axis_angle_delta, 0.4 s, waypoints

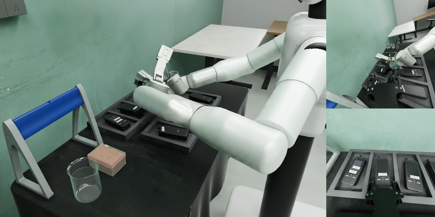R 645 58 42, 76 6 -65, 8 -100 0, 53. L 508 188 255, 56 -78 -28, -82 -47 -33, 52. Camera 46 928 650, 41 -76 -50, -88 -47 0

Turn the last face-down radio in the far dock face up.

right position: 0.2 -0.1 -0.5; rotation: -0.82 -0.24 -0.52 0.5; gripper: 4.1
left position: -0.1 1.2 0.5; rotation: 0.71 -0.61 -0.34 6.6; gripper: 5.2
